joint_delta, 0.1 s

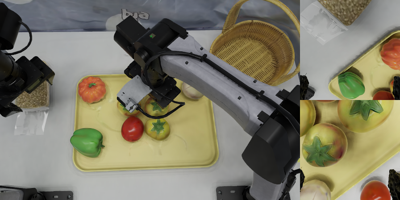R joints 43 116 102 -72 0 -91, 293 -23 114, 4 4 -100, 72 70 6, 93. L joints -7 89 82 -83 0 -54, 263 268 172, 0 -1 -100, 72 -69 0, 93. Camera 55 -7 721, 32 -2 -95, -3 -100 1

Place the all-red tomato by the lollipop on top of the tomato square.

R450531629389508513501 L500500500500500500501
